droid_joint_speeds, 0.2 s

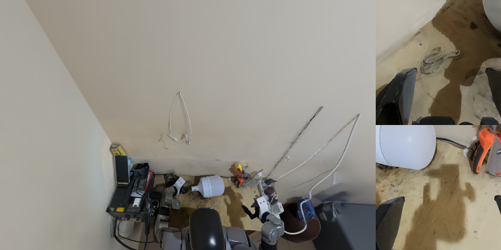R joints 15 -37 -64 -47 10 78 84, 170 -275 182, 73 33 -60, 36 -93 -7, 81. L joints -27 24 -8 3 1 35 -49, 339 74 41, 50 -66 -57, -80 -60 0, 60. Camera -97 63 1097, 69 -1 -72, -3 -100 -1

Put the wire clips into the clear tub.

[0.00, 0.00, 0.00, 0.00, 0.00, 0.00, 0.00, 0.00, -0.59, -0.03, -0.20, 0.96, 0.02, -0.42, -0.24, 0.24]
